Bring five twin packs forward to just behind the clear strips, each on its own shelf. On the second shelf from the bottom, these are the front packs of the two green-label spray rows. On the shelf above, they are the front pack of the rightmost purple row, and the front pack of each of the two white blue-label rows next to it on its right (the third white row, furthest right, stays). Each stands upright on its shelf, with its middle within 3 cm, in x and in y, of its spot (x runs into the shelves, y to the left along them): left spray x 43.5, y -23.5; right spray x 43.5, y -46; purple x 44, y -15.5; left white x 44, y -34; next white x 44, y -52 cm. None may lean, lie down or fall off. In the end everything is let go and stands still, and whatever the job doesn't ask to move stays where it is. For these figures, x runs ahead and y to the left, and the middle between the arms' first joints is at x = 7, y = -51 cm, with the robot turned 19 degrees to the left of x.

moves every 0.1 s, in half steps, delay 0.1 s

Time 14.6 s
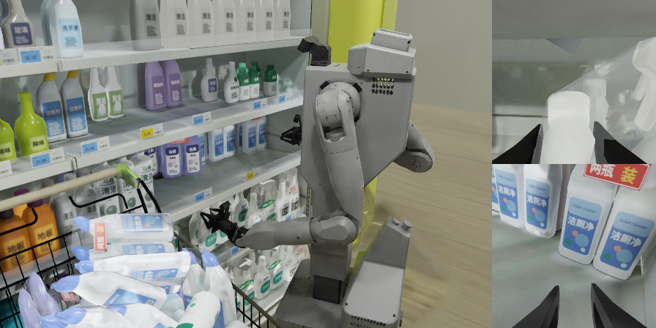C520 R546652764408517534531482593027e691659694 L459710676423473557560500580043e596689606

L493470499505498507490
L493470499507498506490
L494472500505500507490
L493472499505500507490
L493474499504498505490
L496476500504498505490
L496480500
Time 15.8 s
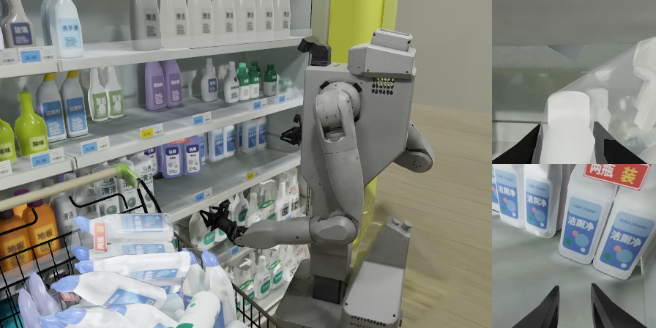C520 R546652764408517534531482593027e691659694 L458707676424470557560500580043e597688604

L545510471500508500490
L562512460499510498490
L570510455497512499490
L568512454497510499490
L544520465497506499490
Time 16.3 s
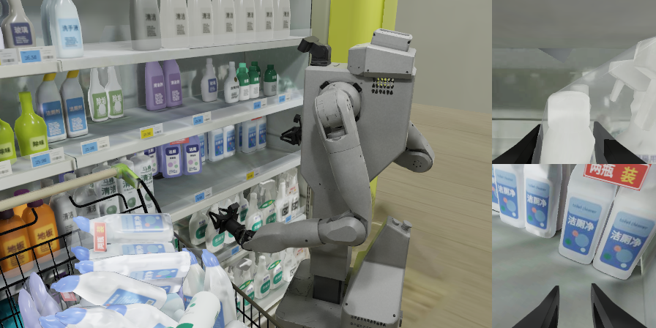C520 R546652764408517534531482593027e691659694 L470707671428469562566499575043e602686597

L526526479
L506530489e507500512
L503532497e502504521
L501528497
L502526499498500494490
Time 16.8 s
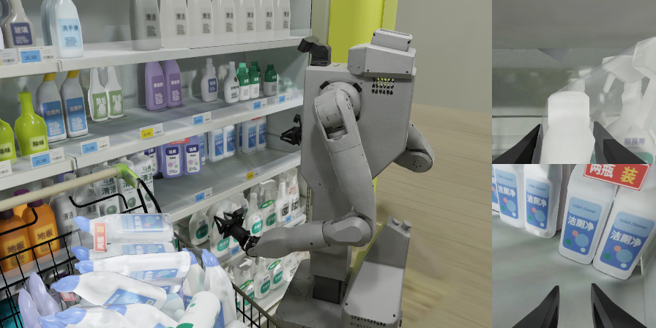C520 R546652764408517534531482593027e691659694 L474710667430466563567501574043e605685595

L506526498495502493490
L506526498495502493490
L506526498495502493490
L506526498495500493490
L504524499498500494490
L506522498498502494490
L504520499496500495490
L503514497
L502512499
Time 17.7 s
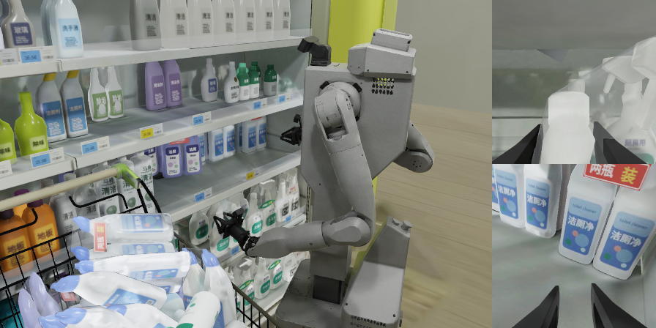C520 R546652764408517534531482593027e691659694 L474710667430467563567501574043e605685595

L502510499
L500508500
L502508499
L499506498
L499506498
L501504497
L501504497
L502504499499500498530
L501504497500500500530
L501504497500500500527
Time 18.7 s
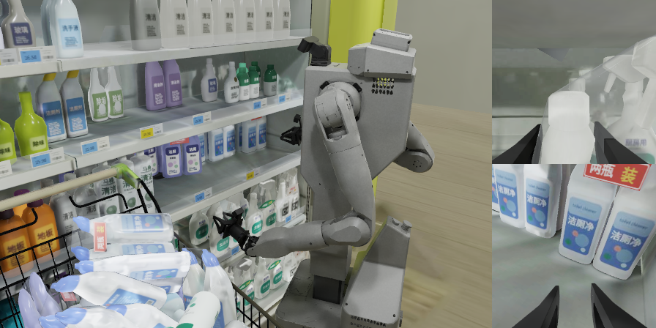C520 R546652764408517534531482593027e691659694 L474711667429468563567500575054e605685595

L504490505501502504508
L500486506
L500488506
L499492503
L521496483499502498500
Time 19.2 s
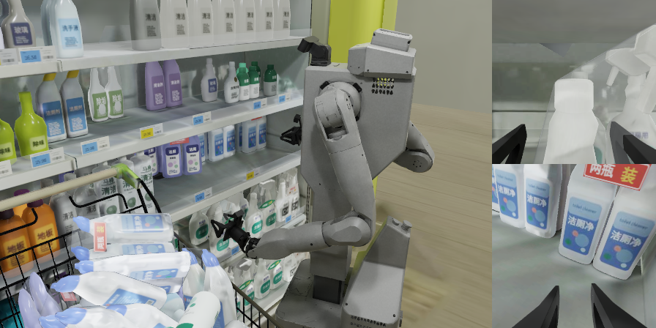C520 R546652764408517534531482593027e691659694 L474712666429469563566500575071e607684593

L545498463497502497500
L574500436495500493500
L591508416491500488500
L577472433491502488507
L557432460493504492507e578450458
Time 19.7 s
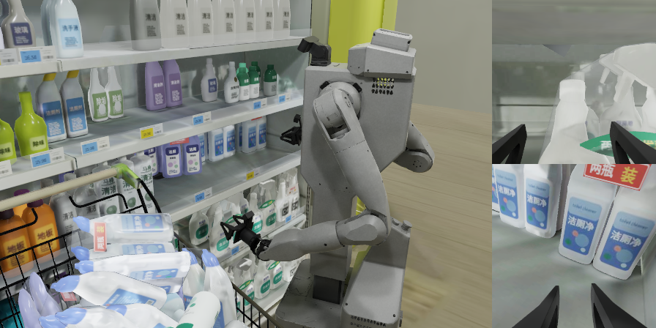C520 R546652764408517534531482593027e691659694 L489710654428475565567499574074e619678585

L533384487496504495505e564456470
L512356502497502497500
L511346511497504497500
L513350510494506496500
L509352505494506496500
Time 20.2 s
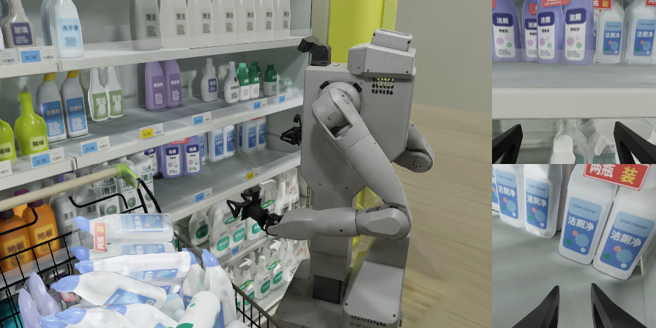C520 R546652764408517534531482593027e691659694 L493680654429480568569499572078e630670577

L510352504494504496500
L505354513496508495500
L500358517496510495500
L491392516495510498500e458520491
L486418519496510500500e449530501
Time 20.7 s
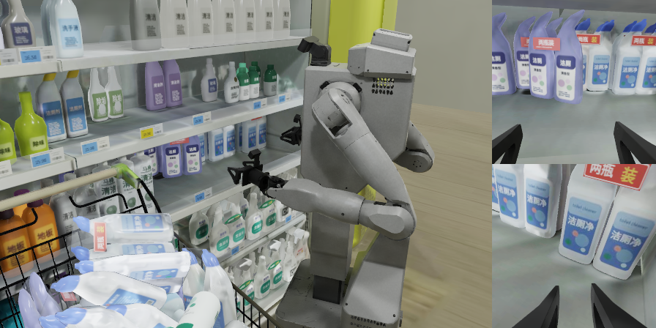C520 R546652764408517534531482593027e691659694 L494644656433488573574500567078e628667570

L487458512
L493484505
hold
hold
hold
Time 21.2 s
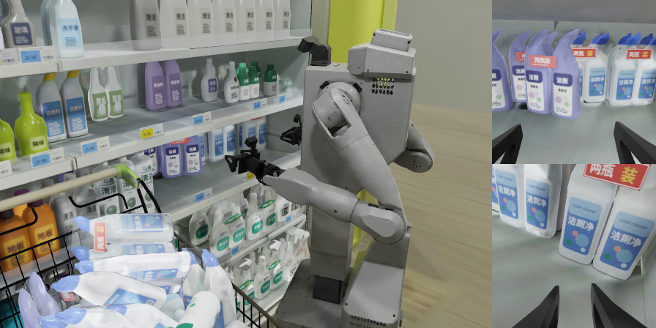C520 R546652764408517534531482593027e691659694 L492638657435488575575500566078e622670570

L500504500
Le499500498
L500498506e495502498
L501492513503502501500e488504496
L499488518503504503500e478508494
L498484527506504504500e471510492
L496476532507504508500e462512491
L498474538507508508500e457514489
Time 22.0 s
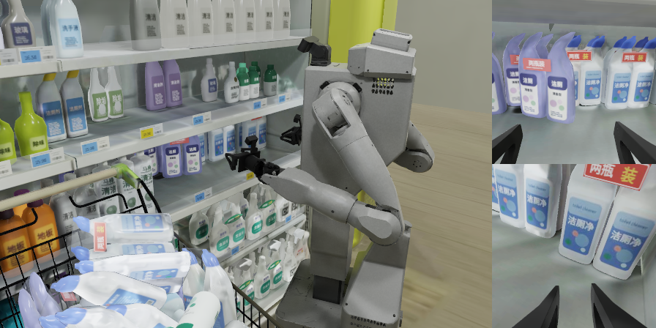C520 R546652764408517534531482593027e691659694 L492635662437484576577499564078e618671568

L499474539507508508500e450514488
L500472543509508507500e445514485
L502470549509510507500e440514485
L502470549509510507500e433512484
L505468550509510507500e429510483
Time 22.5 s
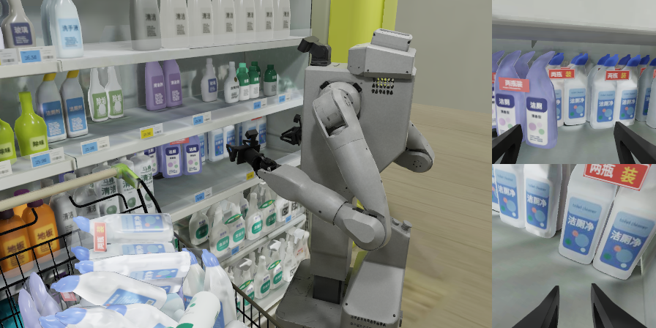C520 R546652764408517534531482593027e691659694 L493629673444476579582498557078e605674565

L507470551509510507500e426508482
L509472550507510508500e422506482
L509474550507510508500e419502481
L511476549507512506500e416498480
L512482547506512504500e415496480
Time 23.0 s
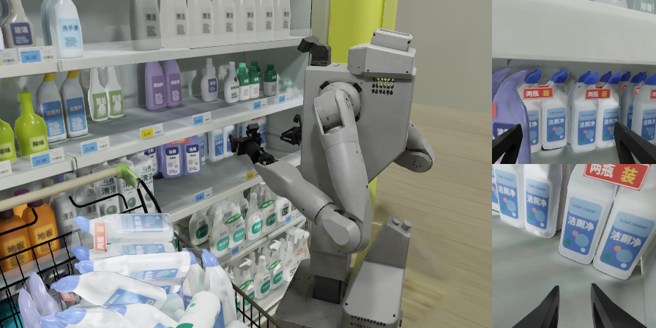C520 R546652764408517534531482593027e691659694 L497624686453468582587497549078e588675560

L513484542504510505500e414490478
L514488542502510506500e416486478
L513492538502510506500e414482478
L511496532501508504500e416478478
L509504529499506503500e418474477
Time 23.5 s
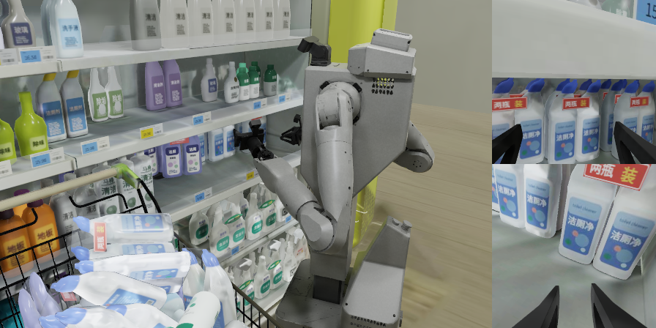C520 R546652764408517534531482593027e691659694 L501622696460464585591497541078e569672555

L508508525497506503500e420470478
L504510520496506501500e422466477
L500514515e426462478
L498518512496502501500e431460478
L494522507494502500500e435458478
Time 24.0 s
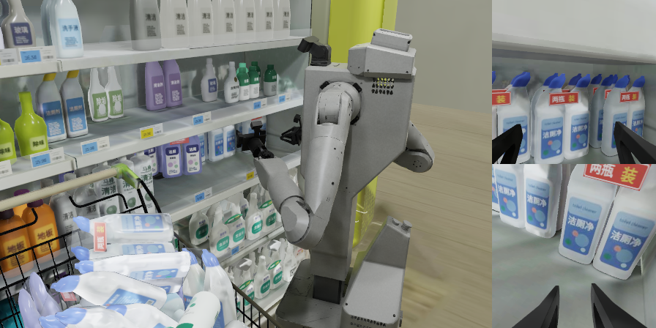C520 R546652764408517534531482593027e691659694 L504626701464467587593497537078e552664550

L489522500492500501500e439456477
L486524497492498501500e444454477
L484524493494498500500e448454478
L481526490494498500500e453454480
L477524486492496501500e460454480
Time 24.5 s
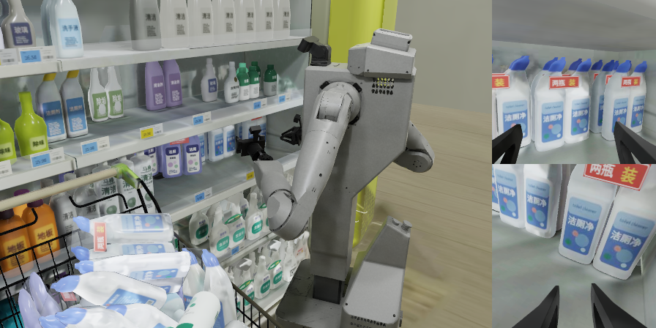C520 R546652764408517534531482593027e691659694 L502633700463473589593497538078e539654545

L476524484492494501500e464456480
L477522481494494500500e468458480
L477522481494494500500e472460483
L475518480494494500500e476464484
L477516481494494502500e481468486
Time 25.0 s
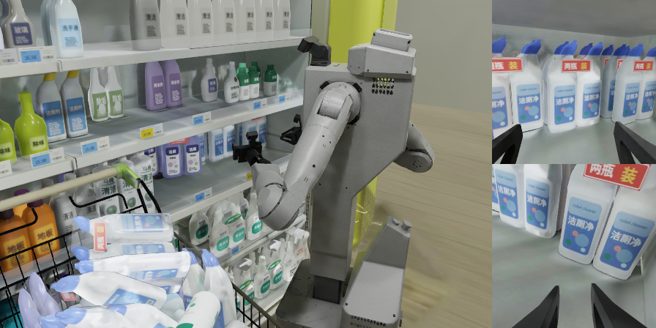C520 R546652764408517534531482593027e691659694 L498640696459479589591498542078e532644540

L480514482496494501500e485472489
L483512483496496500500e487476490
L484508487e490480491
L487506490498496501500e491486495
L491502493e495492498
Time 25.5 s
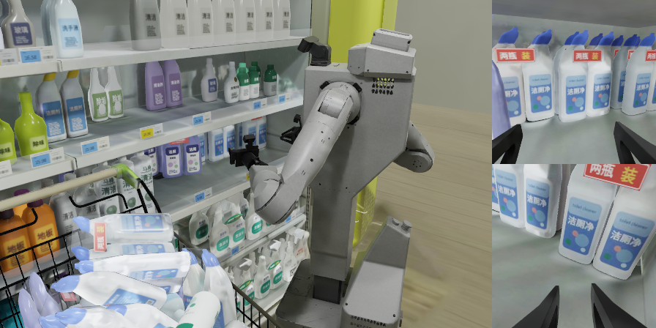C520 R546652764408517534531482593027e691659694 L494643693456482588589499545078e530639538

L495500498e497498499
hold
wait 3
L490494523502498499509
L483490548502494499509
L476484574504492500506
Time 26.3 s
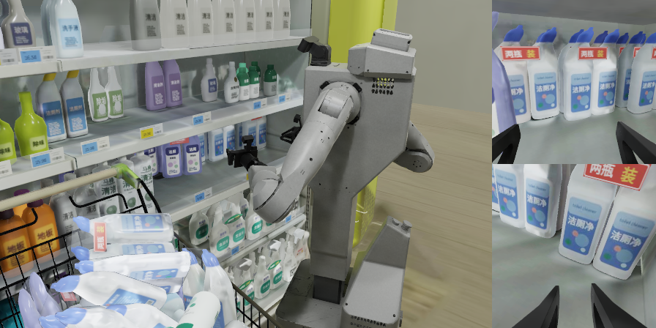C520 R546652764408517534531482593027e691659694 L492644694454483587588500547084e528640539

L488478567506494500500
L483478569506494500500
L485484555504496500500
L476484563504492500500
L484484556504494500500
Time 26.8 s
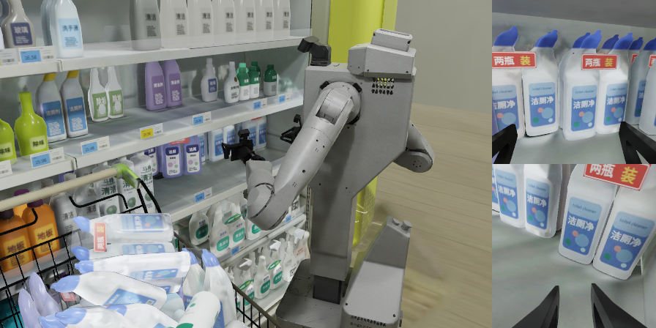C520 R546652764408517534531482593027e691659694 L487641710448481583585498553087e524654556

L483480571504494500500
L486484557
L477482567504492499500
L485484553504494499500
L481482570504492500500
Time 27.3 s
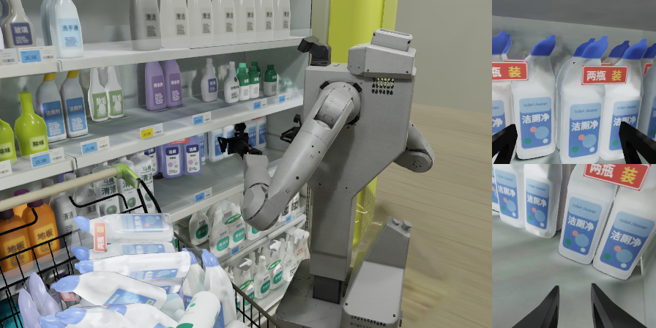C520 R546652764408517534531482593027e691659694 L481638723442479579581496558087e521662572

L488484556
L485484553503494501500
L487486553504494499500
L491490538
L499494520
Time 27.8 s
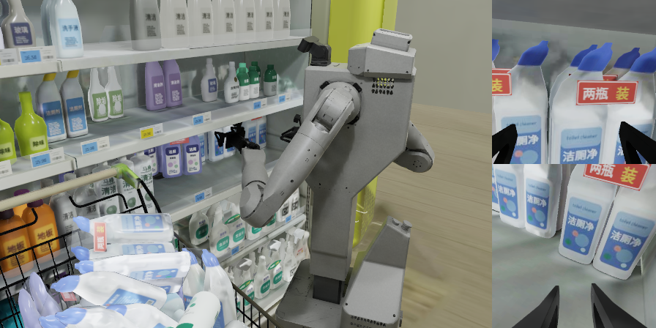C520 R546652764408517534531482593027e691659694 L477635734439477576579495562087e518667585

L504496505
hold
hold
L487496520504502505500
L474490543509502507500
L460488557514500507500
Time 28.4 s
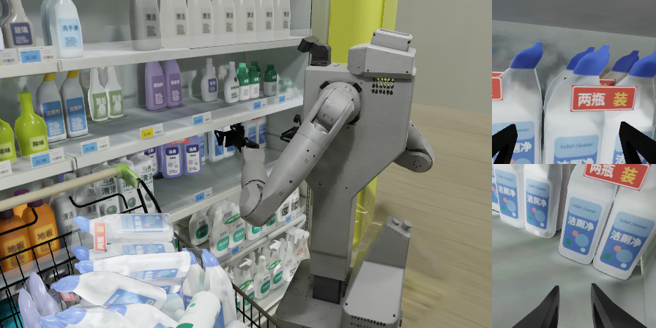C520 R546652764408517534531482593027e691659694 L474635738440474575579495561087e518668591

L466482565515502505500
L471484557510502504500
L469492547
L474494538
L477494535
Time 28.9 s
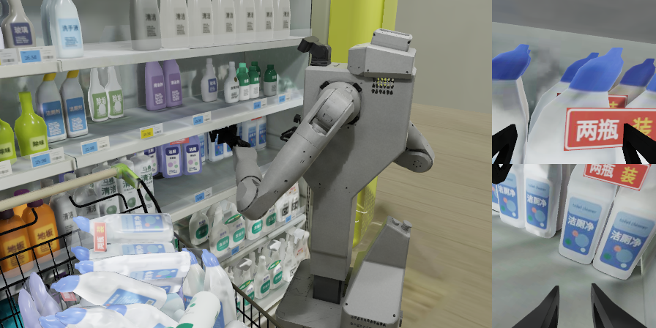C520 R546652764408517534531482593027e691659694 L467633751441468574579494560087e515669603

L488494520502500499460
L497494510502500499460
L498496501502500499460
L498496501502500499460
L498496501502500499460
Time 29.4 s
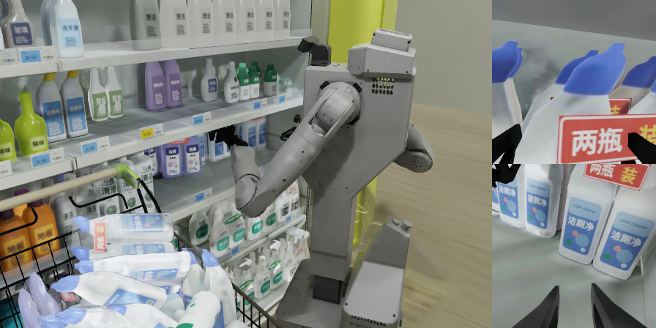C520 R546652764408517534531482593027e691659694 L466633754442467575580494560079e514668607

L498494501
L498482501509502501490
L498468501515502500490
L497460499513502501490
L500456500510500503490
L502458499510500504490
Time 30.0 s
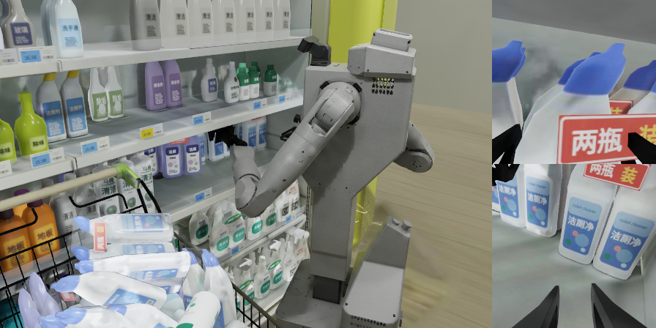C520 R546652764408517534531482593027e691659694 L466633753442467574580491559079e514668607

L500462500509500505490
L501462502509500505490
L500462500508500503490
L500462500509500505490
L499462503509500505490
L501464502508500503490
L501468502508500503490
L502472499506502504490
L503476497506502504490
L500480496
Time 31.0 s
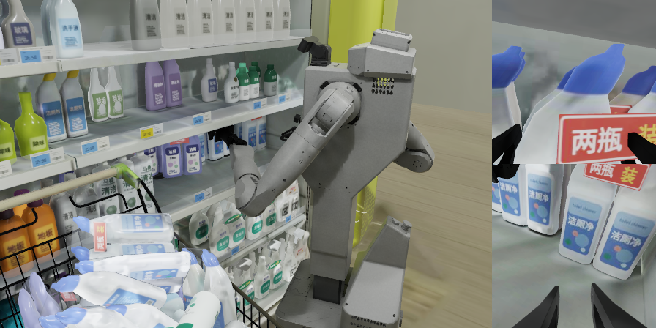C520 R546652764408517534531482593027e691659694 L465631754442465573580490559079e514668608

L500486496
L501492497
hold
hold
L510502494
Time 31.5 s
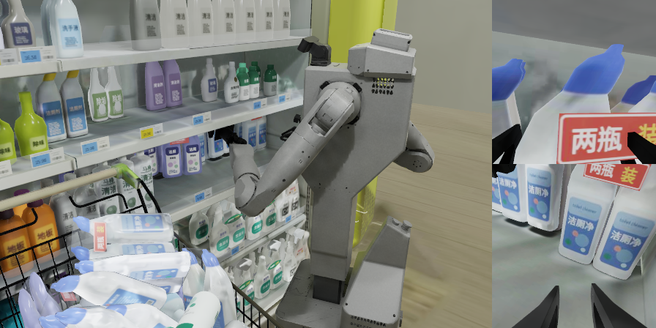C520 R546652764408517534531482593027e691659694 L465629754442464573580490559079e514668608

L522502489500502500490
L544504480499506498490
L556508473497508499490
L565514470497510499490
L565516470497508499490
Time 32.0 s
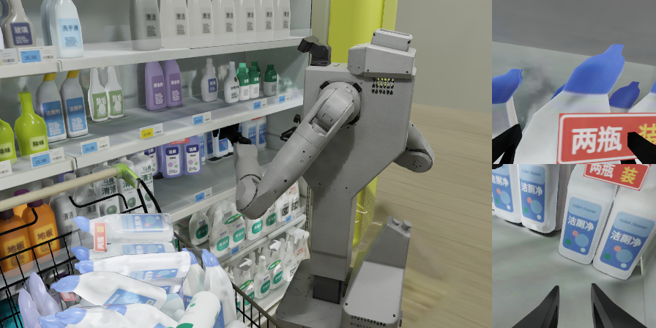C520 R546652764408517534531482593027e691659694 L473627749445462574582490556079e515668603

L564516470500508500490
L565514470501508502490
L563514468503508501490
L561514469504508500490
L560514472503508501490
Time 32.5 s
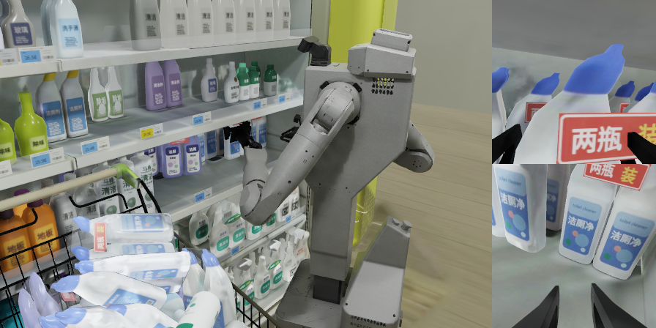C520 R546652764408517534531482593027e691659694 L487627742451460577586491550079e519670593

L558514473502508499490
L560512472499508498490
L560510472499508498490
L560510472499508498490
L558512473499508498490
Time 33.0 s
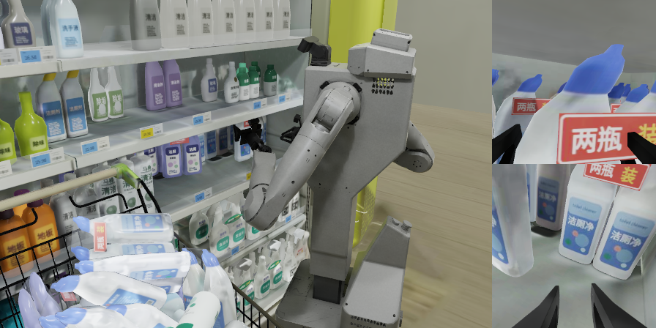C520 R546652764408517534531482593027e691659694 L501627735456458579589491544079e523670585

L558512473499508496490
L560512472497506497490
L562510473497508499490
L562512473497508499490
L549518478493506494490
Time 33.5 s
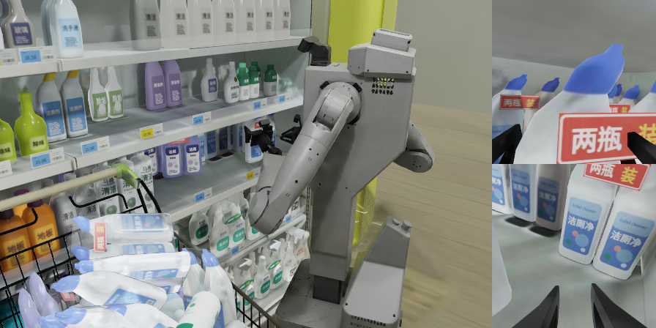C520 R546652764408517534531482593027e691659694 L513627728461457582592491539079e526669577

L538522483490504491490
L525532492484502493490
L514540497483500496490
L506542500486500497490
L506540500490500496490
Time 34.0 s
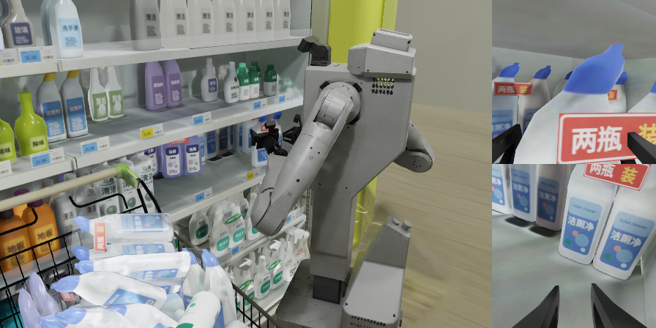C520 R546652764408517534531482593027e691659694 L519632725462466586592494538079e528668572

L507530501494500496490
L509524501494500496490
L509520501
L510520503
L510520503
L510520503
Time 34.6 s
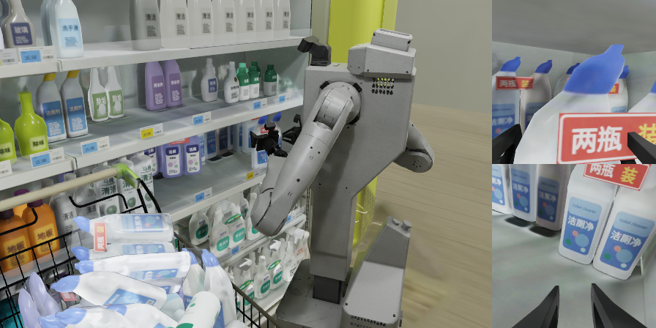C520 R546652764408517534531482593027e691659694 L519633725461467586592494539079e528667571

L508518503
L505516502
L505516502
L505514502
L503512501
L501508502
L499506503
L499506503
L501506502
L498504501
hold
L498504501
L500504500
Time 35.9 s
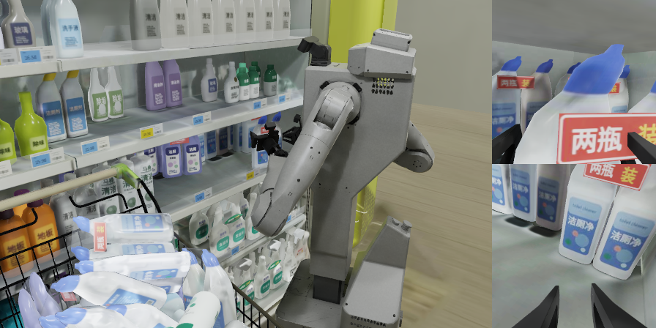C520 R546652764408517534531482593027e691659694 L519633725461467586592493539079e529668571

hold
hold
L500502500500500500514
L500502500500500500509
L500502500500500500509
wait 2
